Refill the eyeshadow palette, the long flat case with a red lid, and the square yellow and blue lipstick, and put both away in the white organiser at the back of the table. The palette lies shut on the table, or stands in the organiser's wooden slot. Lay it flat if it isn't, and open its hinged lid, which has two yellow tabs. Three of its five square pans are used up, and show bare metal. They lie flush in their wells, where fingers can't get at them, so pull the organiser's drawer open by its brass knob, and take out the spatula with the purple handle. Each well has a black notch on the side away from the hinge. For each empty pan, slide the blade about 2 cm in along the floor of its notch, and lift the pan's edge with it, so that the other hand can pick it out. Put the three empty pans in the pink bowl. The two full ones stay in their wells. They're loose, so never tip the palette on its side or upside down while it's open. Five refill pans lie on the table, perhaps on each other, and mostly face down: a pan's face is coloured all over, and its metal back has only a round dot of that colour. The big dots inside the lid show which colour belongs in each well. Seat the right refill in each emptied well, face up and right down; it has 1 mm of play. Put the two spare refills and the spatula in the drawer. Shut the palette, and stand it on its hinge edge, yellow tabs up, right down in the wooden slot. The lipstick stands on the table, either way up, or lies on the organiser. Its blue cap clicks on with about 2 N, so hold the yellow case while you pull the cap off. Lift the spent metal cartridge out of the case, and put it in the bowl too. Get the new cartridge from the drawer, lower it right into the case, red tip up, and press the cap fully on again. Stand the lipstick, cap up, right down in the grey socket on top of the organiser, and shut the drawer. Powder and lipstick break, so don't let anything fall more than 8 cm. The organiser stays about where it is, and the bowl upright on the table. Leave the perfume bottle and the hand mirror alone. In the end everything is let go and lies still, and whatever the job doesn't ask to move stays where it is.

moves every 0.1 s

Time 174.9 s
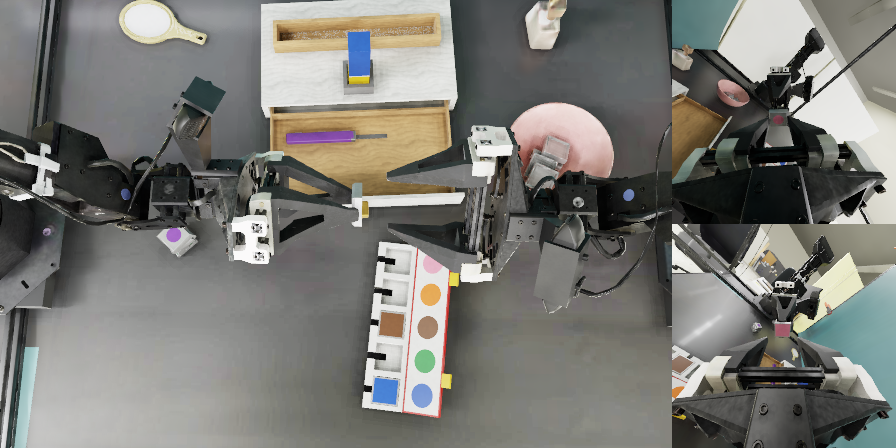C577 R511652288400500504502429570049 L503653288600501497499429430031

R500500496
R500500496
R500499496
R500500496
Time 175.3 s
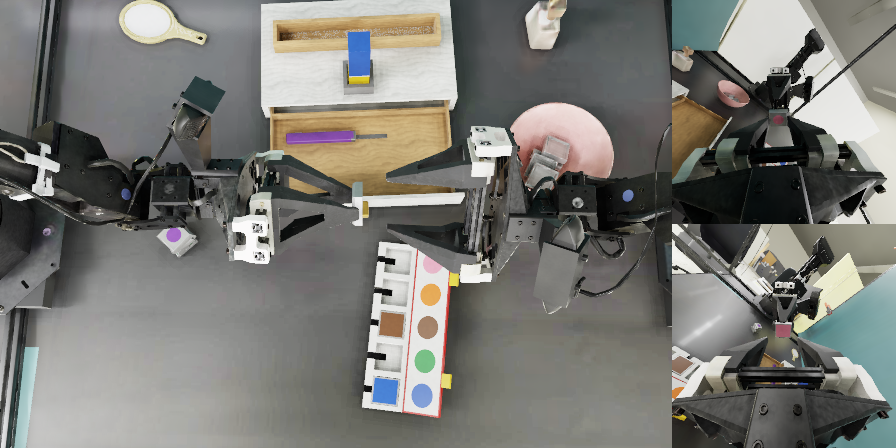C577 R511652287400500504502429570049 L503653288600500498499429429031

R500500496
R500500498
hold
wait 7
R494499500499501498500
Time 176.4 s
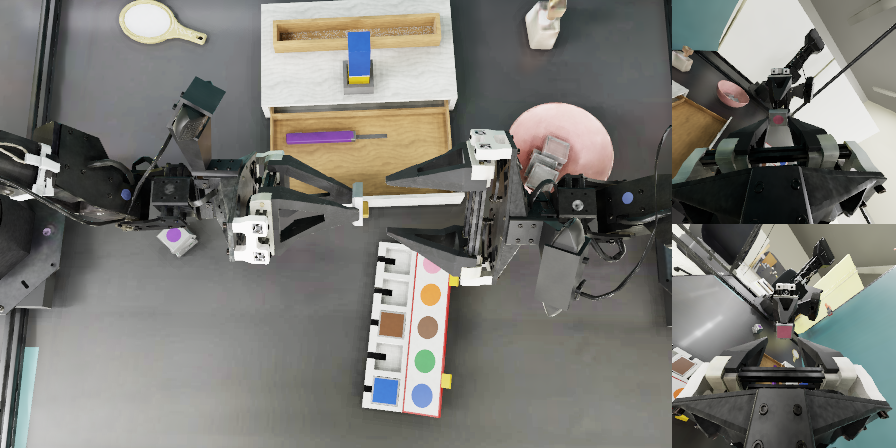C577 R511652287400500503502429571049 L503653288600500498499429429032

R489499501499501497500
R487498501499501497500
R489499502
R490499500
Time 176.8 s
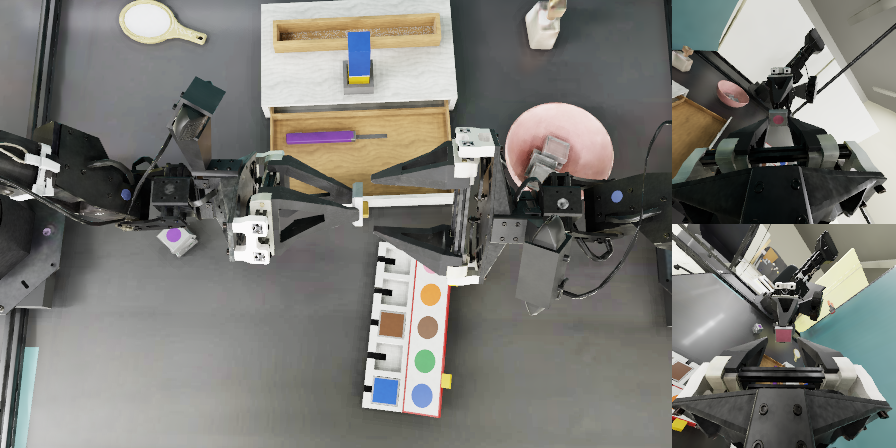C577 R507652287400503504501430571049 L503653288600500498499429429032

R491500500500501499500
R491499500
R491499501
R492499501
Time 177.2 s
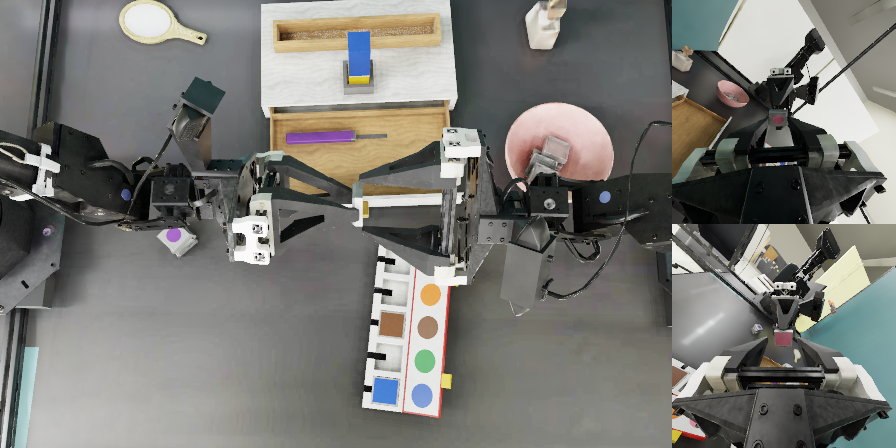C577 R504652287400504505501430572049 L503653288600500498499429429032

R495500501
R498499501
R499498501
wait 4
R500498501
hold
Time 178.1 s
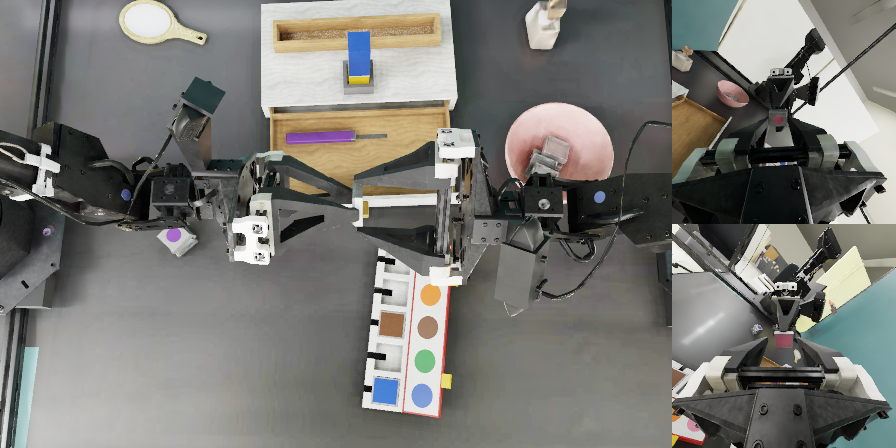C577 R503652287400504505500430571049 L503653288600500498499429429032

hold
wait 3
R500499501500500500472
R500499500500500500472
R500499500500500500484
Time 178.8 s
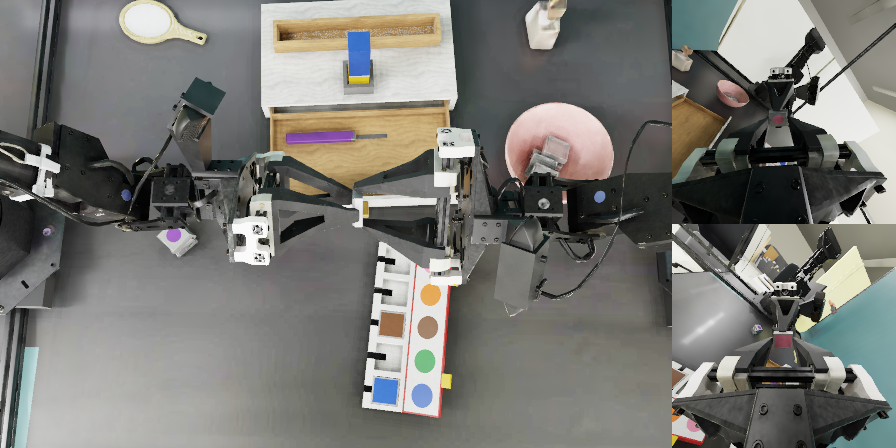C577 R503652287400504505500430571031 L503653288600500497499429429031

R500499500500500500491
R500499500500500500491
R501500500500500500491
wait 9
L500500500501500500516
L500500501501500501516
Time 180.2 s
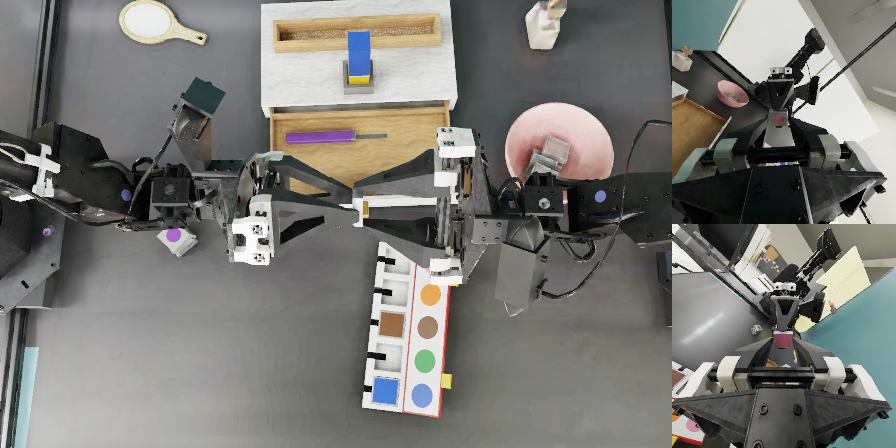C577 R503651287400504505501430571031 L503653288600500497499430429039

L499501500500500501511
R500503500
R500503500 L500498500
R500503500
R500503500
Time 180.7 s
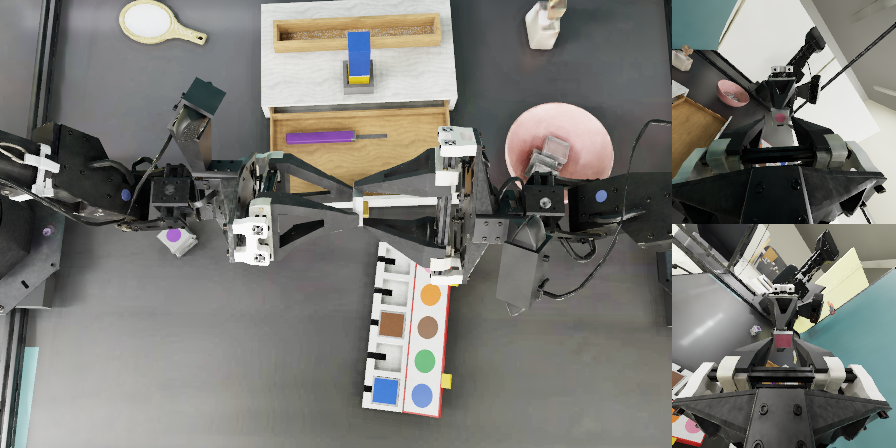C577 R503651287400503505501430571031 L503653288600501497499430429045

R500503500
R500503500
R500503500
R500503500
R500503500
R500503500
hold
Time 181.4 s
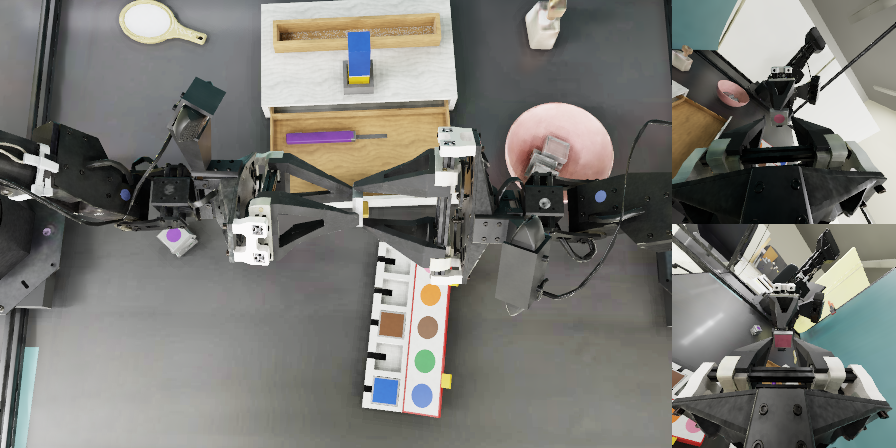C577 R503652287400504505501430571031 L503653288600501497499430429045

hold
hold
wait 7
R506500500495500495490 L489501500502501506500
R511501499490501490490 L478502501503501512500
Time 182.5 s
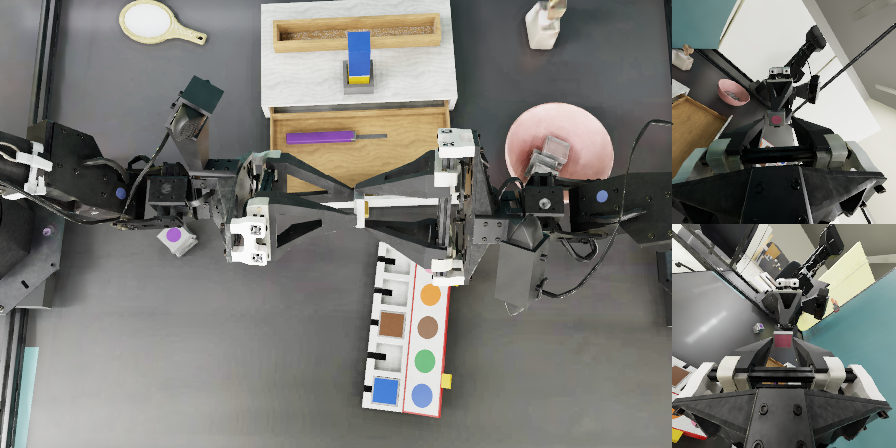C577 R504653287400508505498432573031 L501652287600504497501430429045

R514501499487501486490 L468507503504501518500
R513503499486502485490 L464513505506500521500
R511507498486502484490 L464518506506500522500
R508508498485503484490 L464521506506501522500
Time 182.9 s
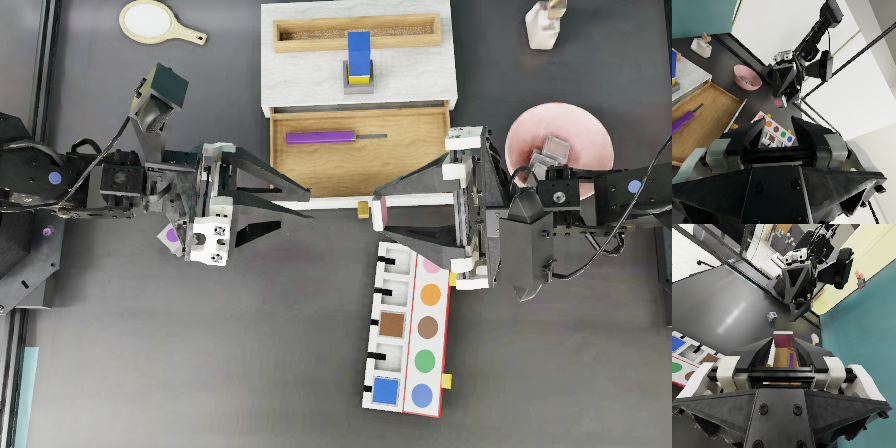C577 R509657287404529504488447584031 L490654288596527496515436425045

R505508498486503484490 L465522506505501523505
R502505498487503485490 L465522506505501523500
R500506498488504485490 L465524505505501523500
R499506500489505484490 L465524505506501523500
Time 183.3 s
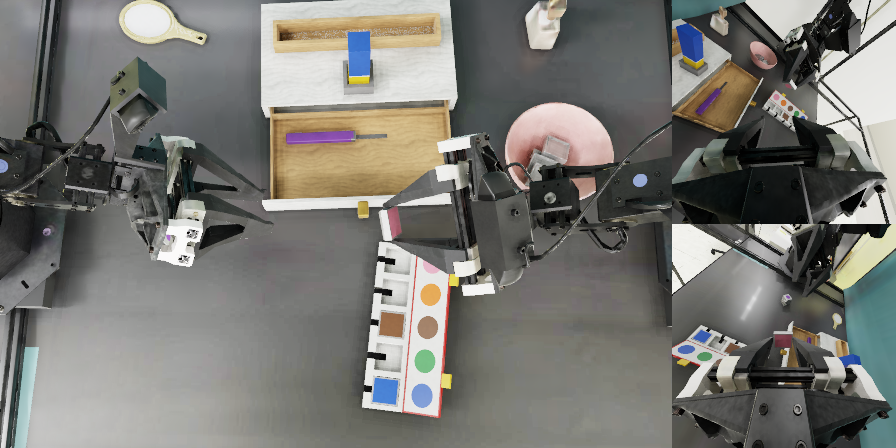C577 R511663285413549502482466592031 L478660289586550497528446421049

R498506500489506484490 L467523505505502524500
R498508500489506484490 L468522503504502524500
R498511499489506483490 L471518501501502523500
R497511498488506483490 L474515503502501522500
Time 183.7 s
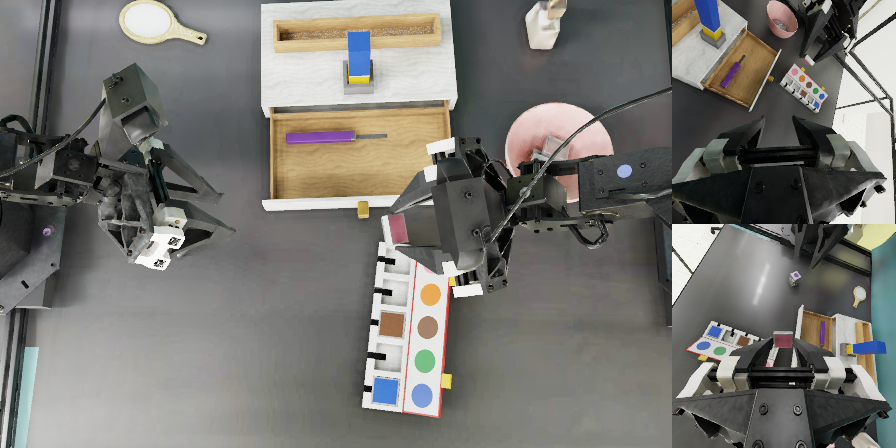C577 R512668285426567500484482597031 L466667289569572497539460417049

R497511499488506483490 L475514503502502522500
R497511499489507483490 L476513504503502522500
R497511499490507482490 L477512504502502522500
R497510499491507482490 L479512504502502522500
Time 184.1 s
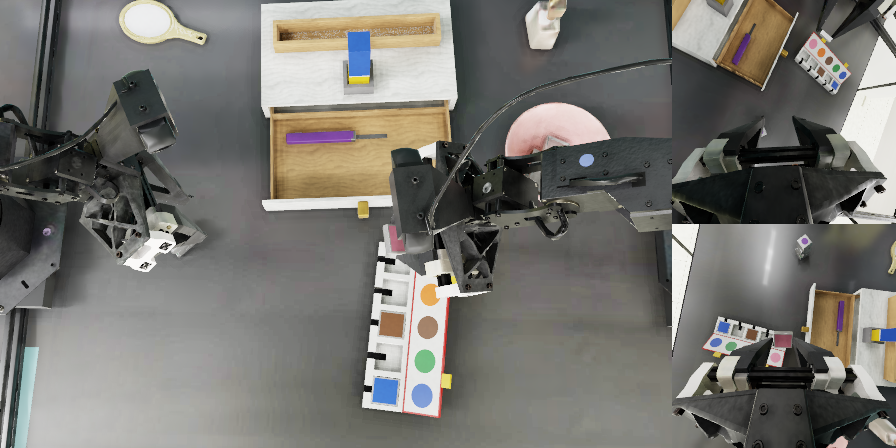C577 R513674283443582495489499599031 L457671289549587498544473414049

R498511499492507482490 L479513504502502523500
R498511500492508482490 L480513504502502523500
R498512500493508482490 L480513504502502523500
R497513500493507482490 L481514504502502523500
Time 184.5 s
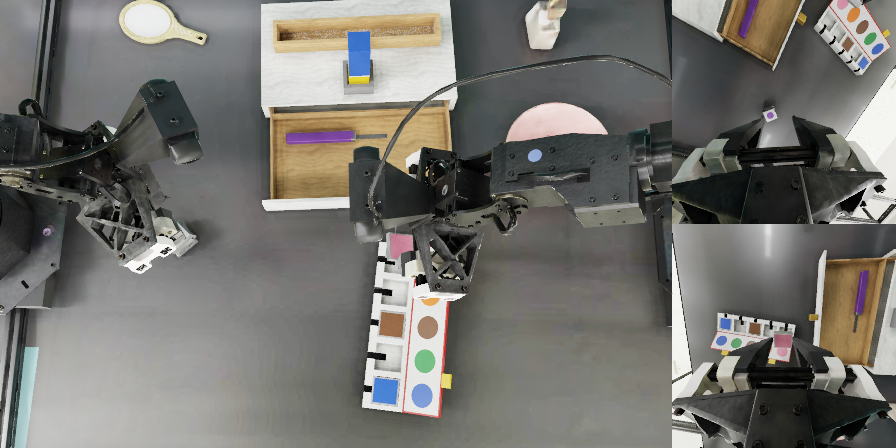C577 R514681282464593491500510600031 L450674290524597499547487413049

R497516500494507484490 L483517503501502522500
R497516500495506486490 L486517503501501519500
R497514500496505489490 L490516503501501515500
R496506500497503493490 L494511502501500510500
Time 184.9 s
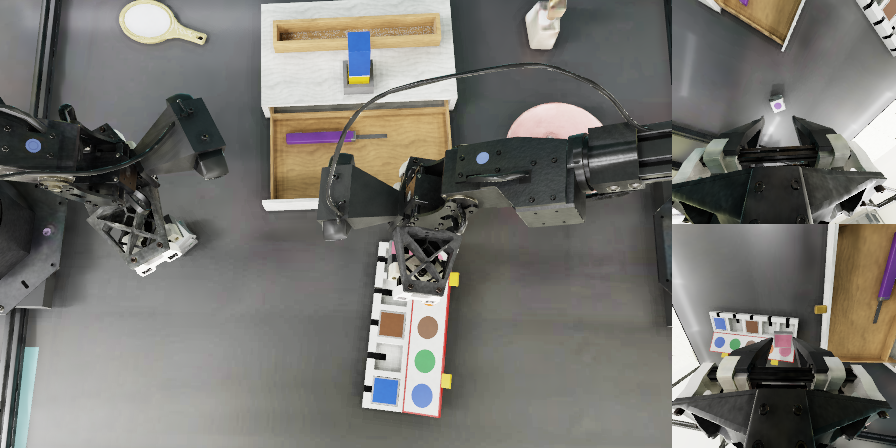C577 R515688282480597487508515599031 L445679291505600500547498412049

R495503502498502497490 L497510502500500506500
R494502501 L499510502500500503500
R495503501 L499510501
R494503502 L498510502
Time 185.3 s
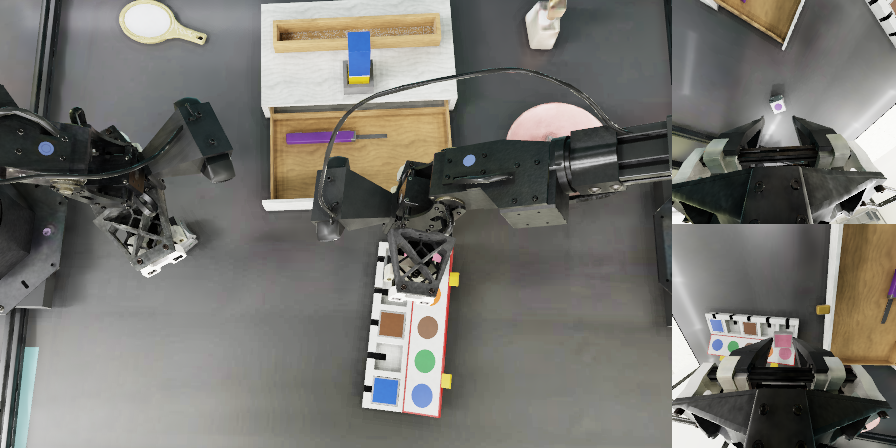C577 R515691281483598486510516598031 L445681291504600500547498412049

R496503502 L496512502500500504500
R497503502 L496513502500500504500
R498504502500500500490 L494513502500499505500
R499502502 L494511502500499504500
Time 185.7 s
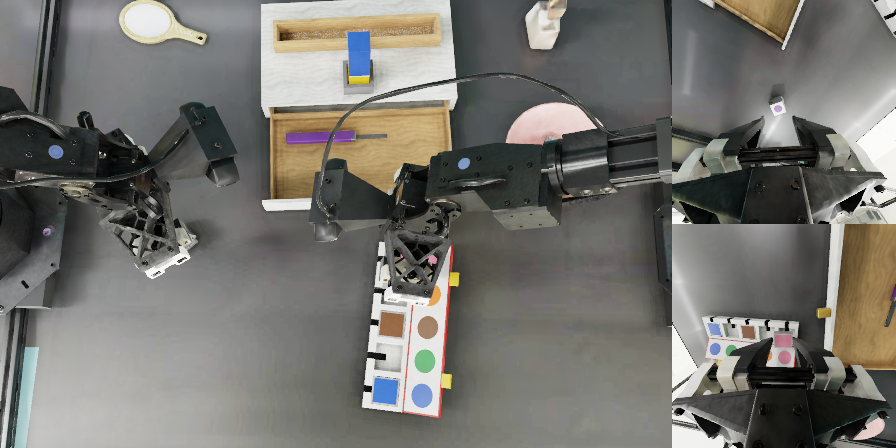C577 R514694281482597486511516598031 L446683291503600500546499411049

L494508502500499504500
R499497502 L495506502500499503500
R499497502 L495506502500499503500
R499497502 L495506502500499503500
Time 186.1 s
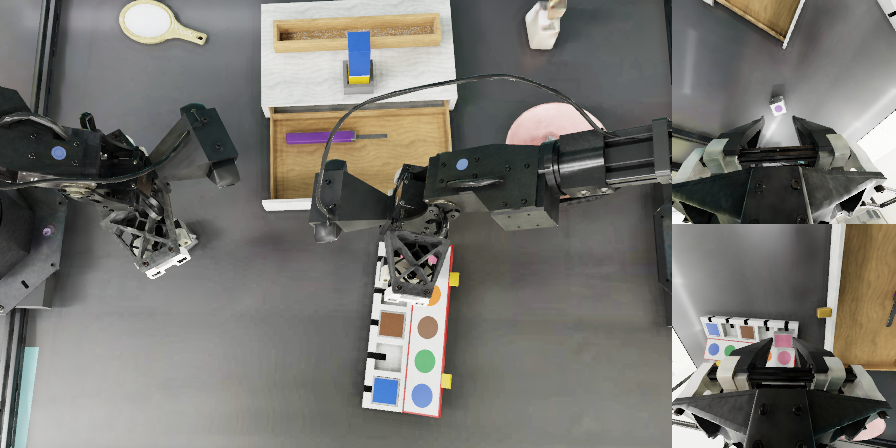C577 R514694282483598486511516598031 L445684291502600500546499411049

R499497502 L496505502
R499497501 L498503501
R499497500 L498502500
R498497500
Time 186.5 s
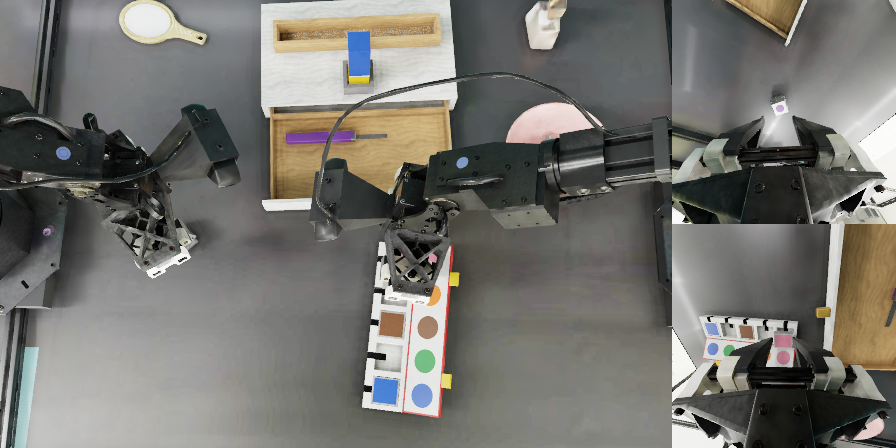C577 R514694282483598486511516598031 L444685291500600500547500412049

R498497500
R498496500
R498497500
R498497500
R498496500
R498497500
hold
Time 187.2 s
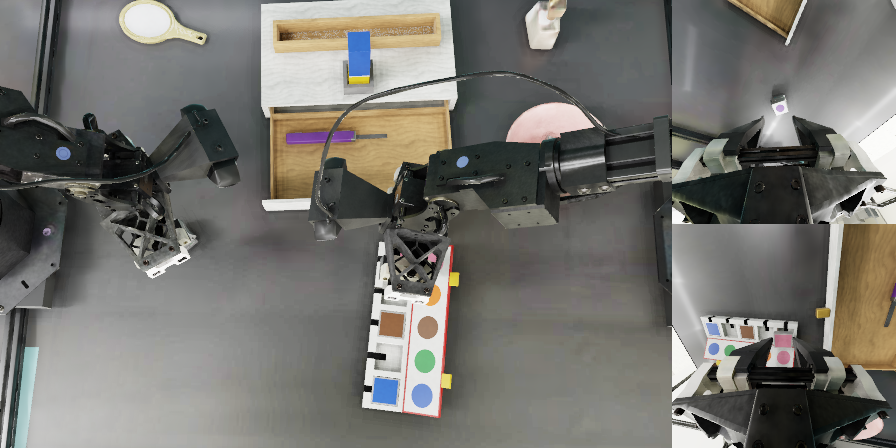C577 R514694282483598486511516598031 L444685291500600500547500412049

hold
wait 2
R500502500 L501505499500492500500
R500505500499501500490 L501511499500485500500
R501508500 L500516499500481500500
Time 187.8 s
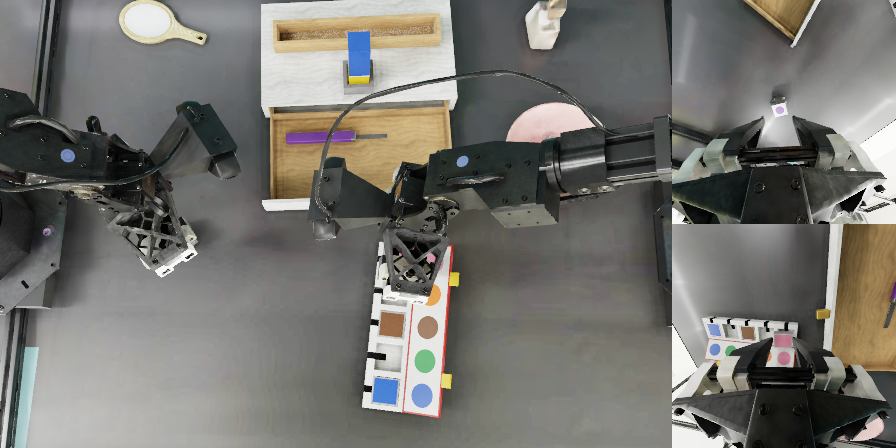C577 R513693282482597486511516598031 L445687291500600500557500418049

R502510500 L501517499500479500500
R504512500 L500518499500485501500
R506514500499500497490 L499518499500492501500
R507516499499500496490 L499516499500497501500
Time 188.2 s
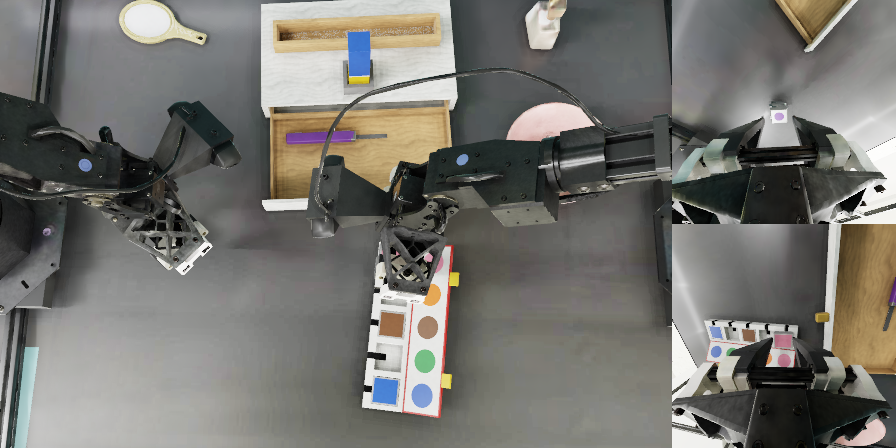C577 R512693282480597485511517598031 L445693291500600500571500429049

R508516499499500495490 L499513499500498500500
R507514500500500496490 L499508499
R507513500500500496490 L499504499
R506512500500500497490 L498502499
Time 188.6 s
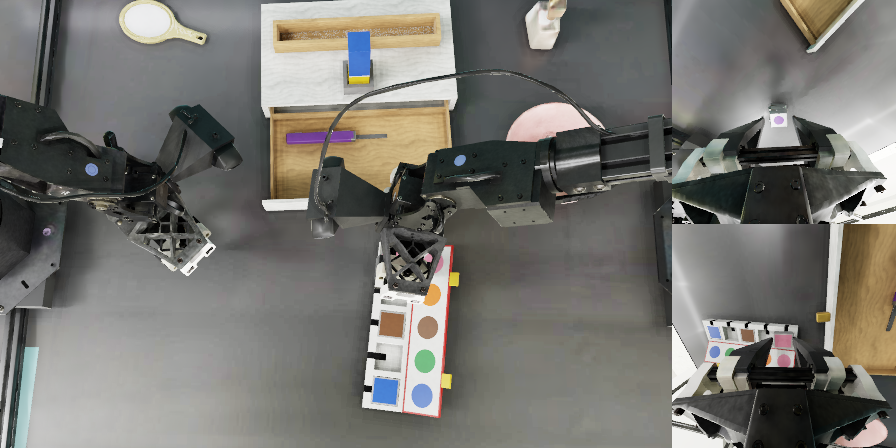C577 R512694282481597485511517598031 L445695291501600500572499430049

R506512500500500497490 L499501499
R507512501500500497490
R507510501
R507506502
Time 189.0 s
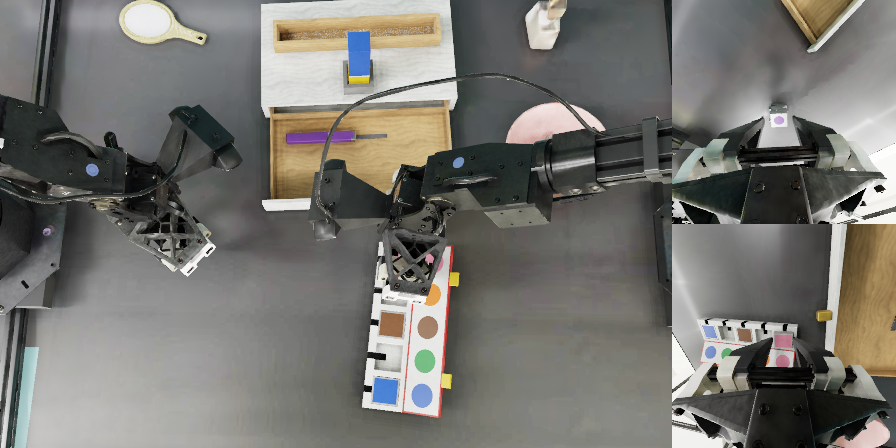C577 R514697282482597485511517598031 L445695291500600500572500430049

R506503502
R505502502
R504501502
R502501501503500496490
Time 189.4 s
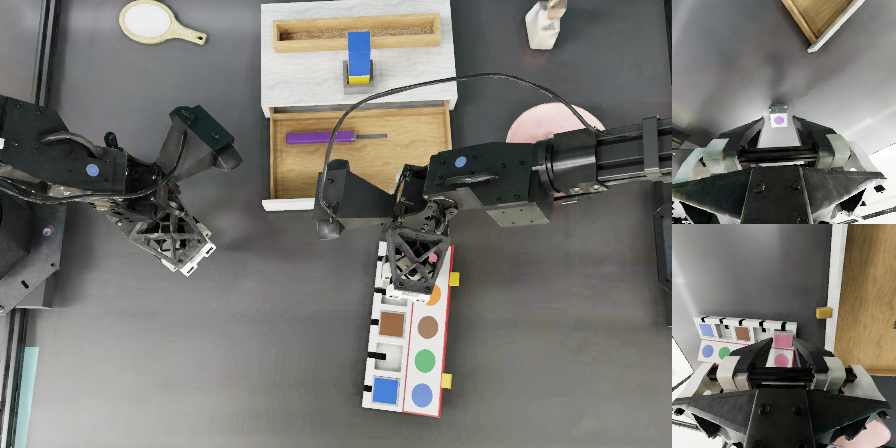C577 R515698283484598485511517598031 L445695291500600500572500430049

R501501500506500493490
R499501497508500491490
R497501495508499491490
R496500495506498494490
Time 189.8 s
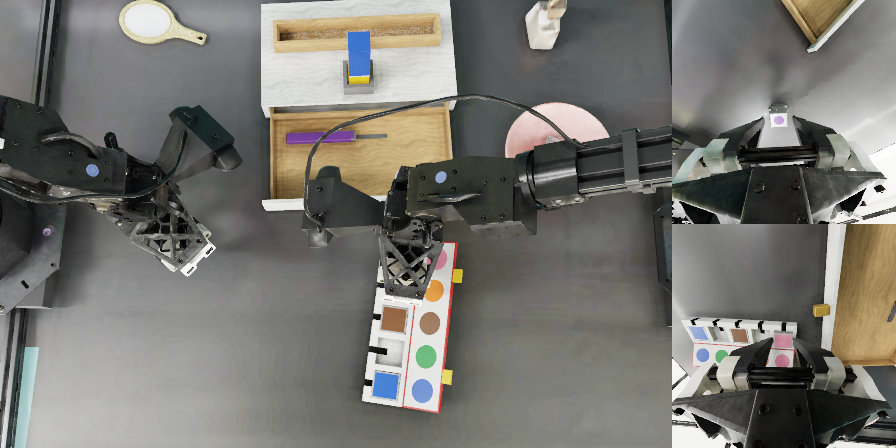C577 R516698283494600493514508599031 L445695291500600500572500430049

R497500496503499497490
R497498496
R496498496
R497498495
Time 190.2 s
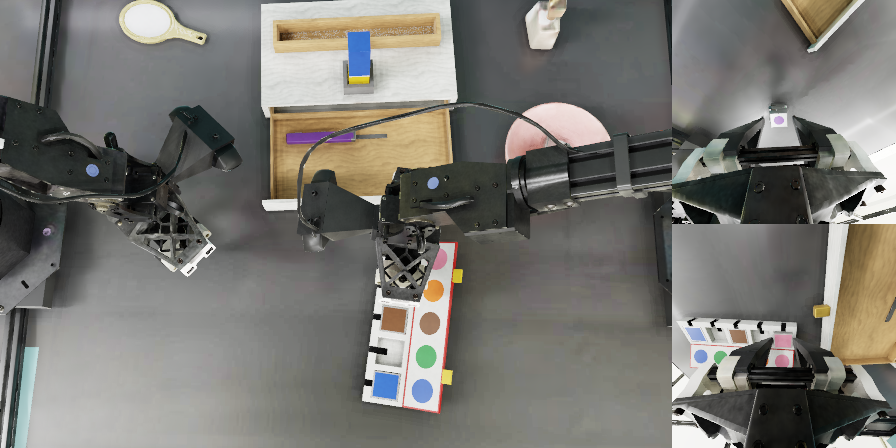C577 R516698283497600495514506599031 L445695291500600500572500430049

R497498495
R497499496
R498499497
R499499498
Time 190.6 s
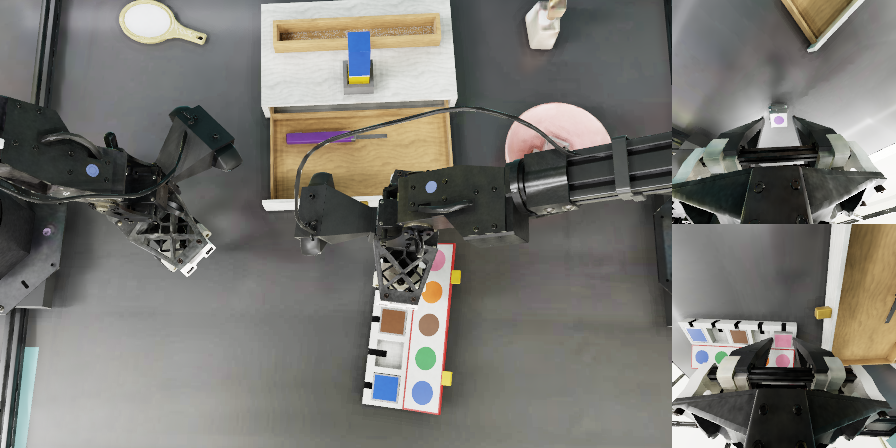C577 R515698283496600495513505599031 L445695291500600500572500430049

hold
hold
hold
L500500500500500501473
L500500500500500501473
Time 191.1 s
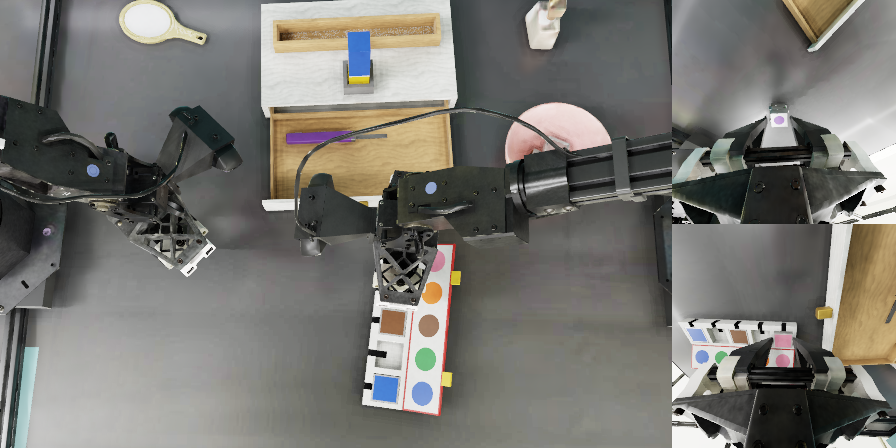C577 R515698283496600495513505599031 L445696291500600500572500430035

L500500500500500500484
L501499500500500499492
L501499500500500500492
L501499500500500500492
R500500500500500500514 L501486500500507500490
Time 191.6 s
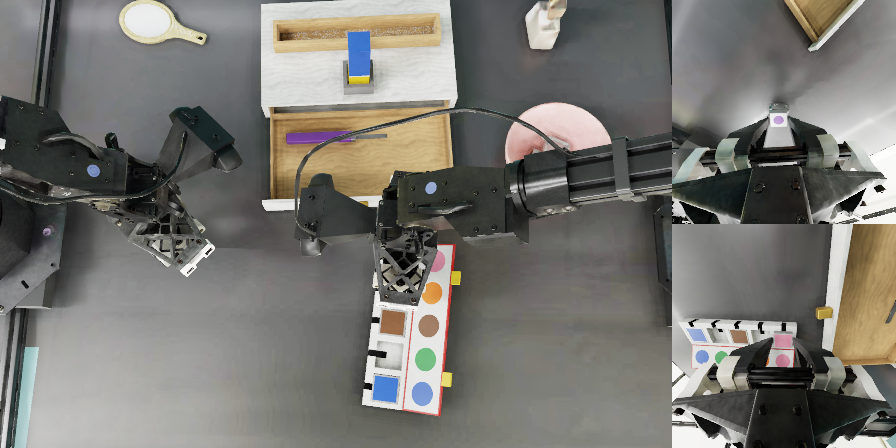C577 R515698282496600495513505599032 L444695291499600500571501430031

R500500500500500500511 L502472501500514499490
R500485500500500500507 L506467504500516498490
R500470501 L508471507500515498490
R500465502 L507478508500511499490
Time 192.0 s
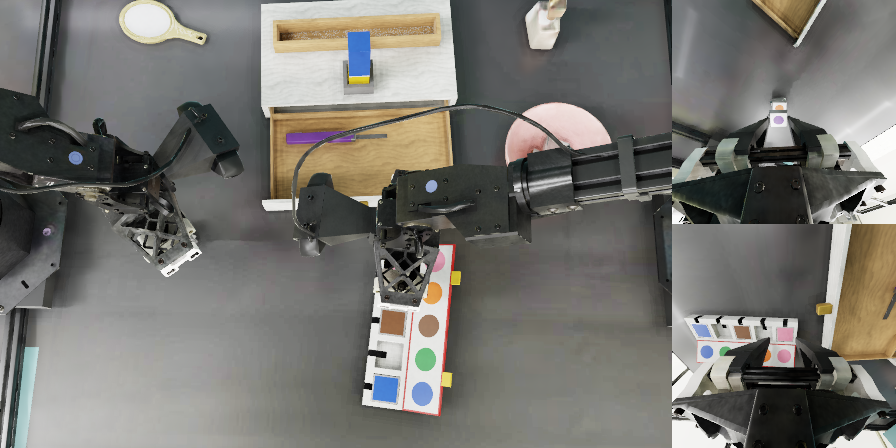C577 R515694282498600495513506599041 L445687291498600500556501417031

R508462502 L515485515500511499490
R517463503 L524490522500514498490
R516472503 L521494519500510499490
R524479504 L524497518500509499490
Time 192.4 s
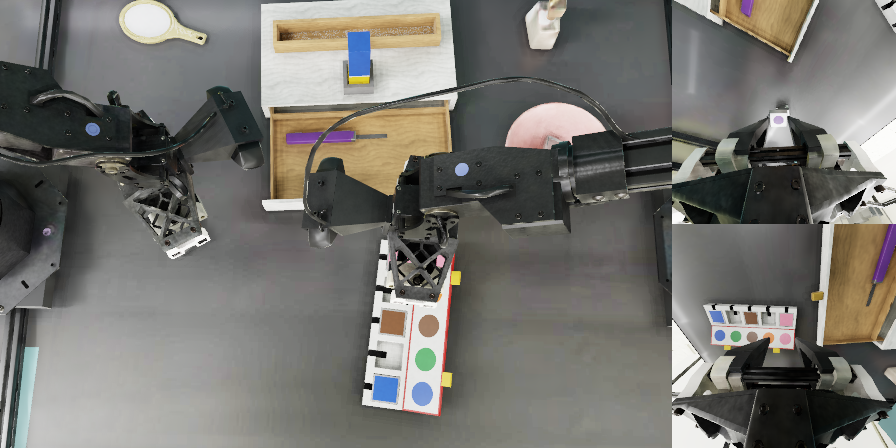C577 R519683282496600494513506599041 L450684296499600500543501410031

R532481505 L529498519500511499490
R537478505 L534499522500512499490
R531483505 L537500523500511499490
R525488505 L539500522500512499490
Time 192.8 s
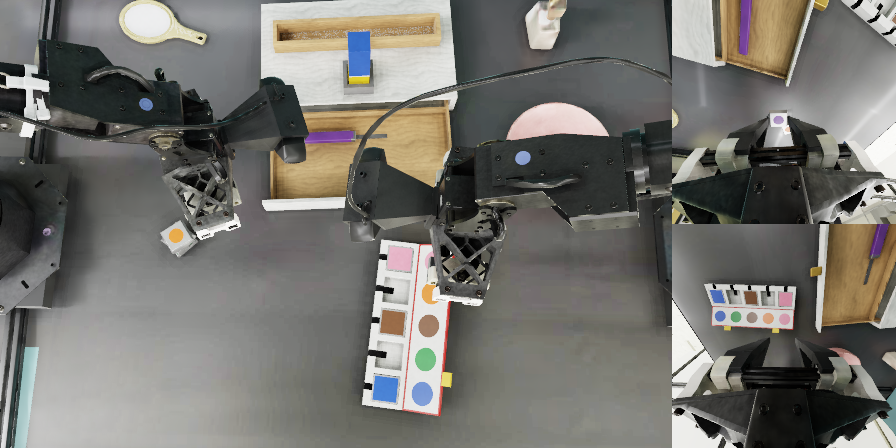C577 R529676281495600494512506599041 L461685302498600500528501404031

R521492505 L540501522500512499490
R515495505 L530500517500508498490
R510499505 L530502517500507498490
R506502505 L534504518500509498490
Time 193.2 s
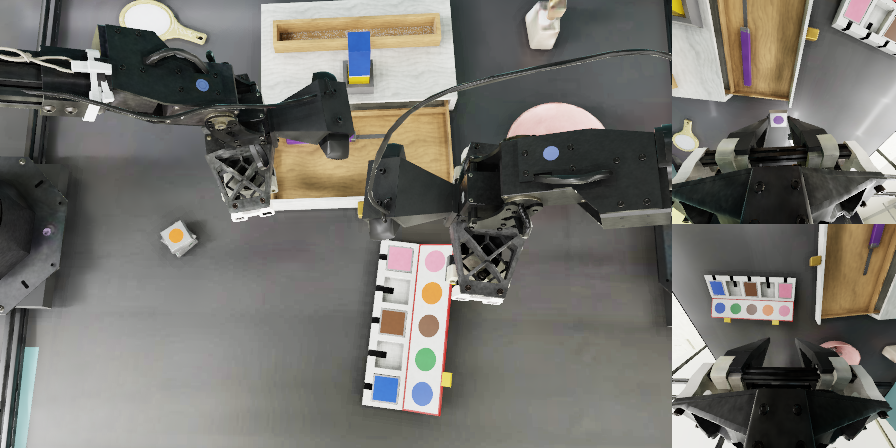C577 R532674281495600494512506599041 L472687307498600500515501401031

R506503505 L538505520500510498490
R505502505 L530502517500507498490
R504502505 L521507514500505498490
R503502504 L515511511500504498490
